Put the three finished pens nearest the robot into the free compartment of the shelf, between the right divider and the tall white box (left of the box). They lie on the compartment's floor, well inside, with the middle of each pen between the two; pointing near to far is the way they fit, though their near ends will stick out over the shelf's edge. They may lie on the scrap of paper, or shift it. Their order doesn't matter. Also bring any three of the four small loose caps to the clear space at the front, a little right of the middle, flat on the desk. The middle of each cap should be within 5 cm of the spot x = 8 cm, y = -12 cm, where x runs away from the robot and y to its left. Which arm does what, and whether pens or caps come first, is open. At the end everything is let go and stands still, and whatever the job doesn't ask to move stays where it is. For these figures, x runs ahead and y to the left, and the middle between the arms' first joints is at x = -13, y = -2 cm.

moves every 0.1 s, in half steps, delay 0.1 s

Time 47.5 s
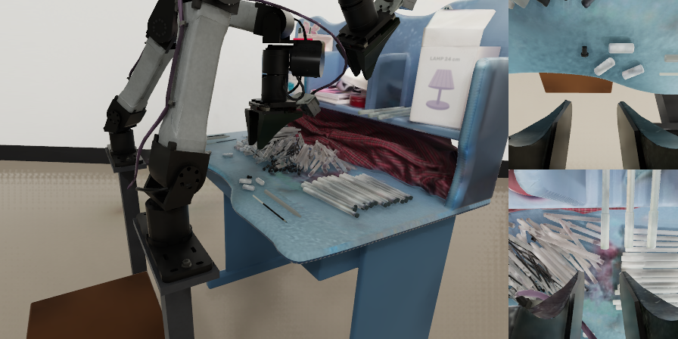C519 R560509442550576541545518413029 L503548438498600498545499411036

L498502504
L498510504
L497510503
L499508501
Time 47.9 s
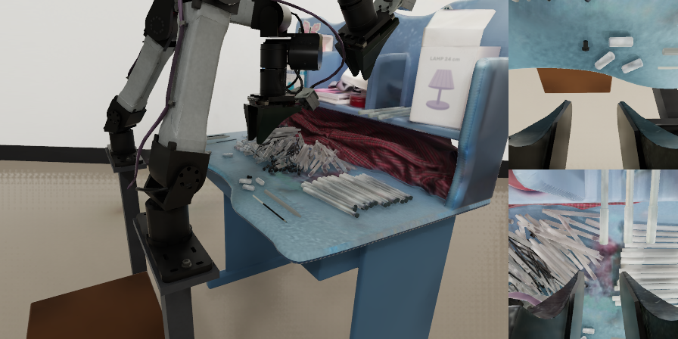C519 R559509441549577540545517412029 L502545439500600498545498411036

L501506499
L504502499
L504502499
L504502499
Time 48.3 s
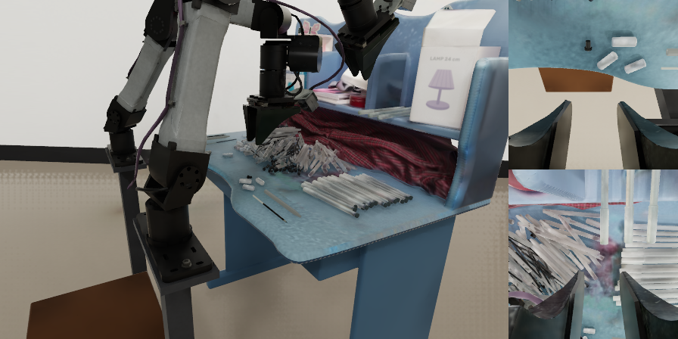C519 R559509441549577540545518412029 L502545439499600498545499411036

L504502499
L504502499
L504502499
L504502499
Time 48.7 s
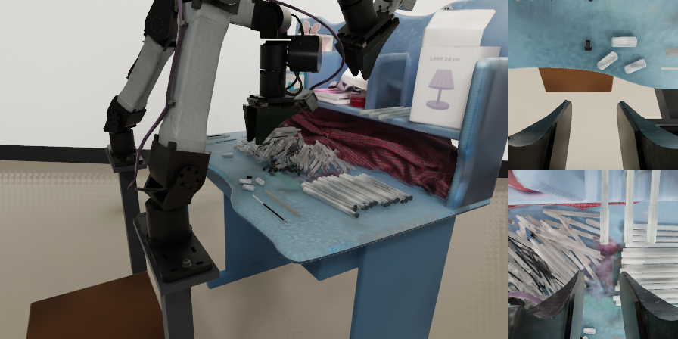C519 R559509441549577540544518412029 L502545439499600498545499411036

L504502499
L503502500
L503502500
L503502500
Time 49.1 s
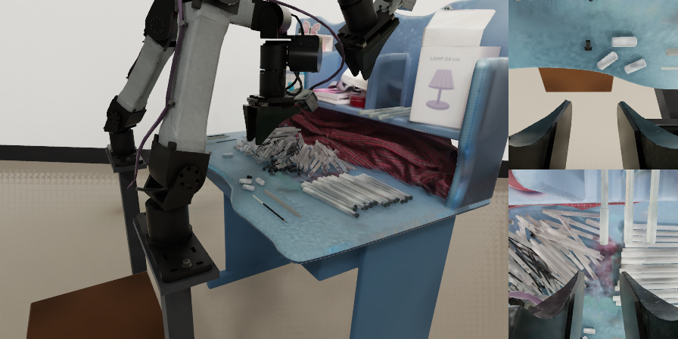C519 R559509441549577540544518412029 L502545439499600498545499411036

L503502500
hold
hold
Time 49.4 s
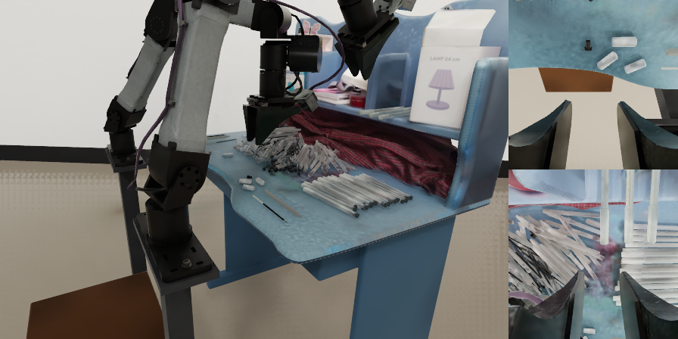C519 R559509441549577540544517412029 L502545439499600498545499411036

done
